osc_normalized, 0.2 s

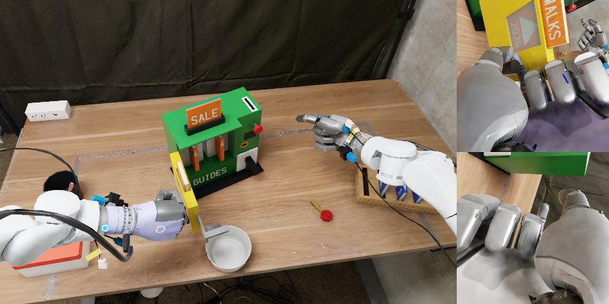R 646 -215 216, 43 89 -16, -52 39 76, 23, tips -61 -144 229, -58 -175 230, -30 -142 132, -9 -145 129, 10 -152 121. L 472 148 163, 84 -23 -48, -26 -96 0, 0, tips -47 169 208, -48 176 211, -24 157 120, -4 160 116, 15 165 107. Camera 35 94 876, 62 -11 -77, -18 -98 0

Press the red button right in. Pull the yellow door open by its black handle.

[0.000, 0.000, 0.000, 0.000, 0.000, 0.000, 0.48, 0.000, 0.000, 0.000, 0.000, 0.000, 0.000, 0.000, 0.000, 0.000, 0.000, 0.000, 0.000, 0.000, 0.000, 0.000, 0.008, 0.039, -0.002, -0.003, 0.000, -0.014, 1.00, 0.000, 0.000, 0.000, 0.000, 0.000, 0.000, 0.000, 0.000, 0.000, 0.000, 0.000, 0.000, 0.000, 0.000, 0.000]
